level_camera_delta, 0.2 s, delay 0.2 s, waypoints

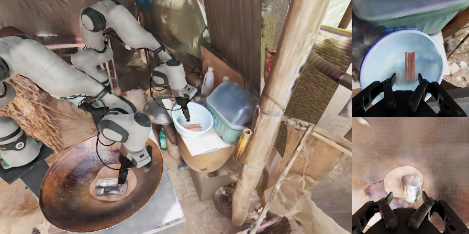R -249 738 498, -38 93 -2, 5 0 -100, 89. L 64 686 855, 23 97 4, 18 0 -98, 72. Camera 907, 0 63 78, 100 0 0

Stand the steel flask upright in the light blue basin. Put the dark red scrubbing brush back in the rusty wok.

R499498501500499500500 L507501496500500500501
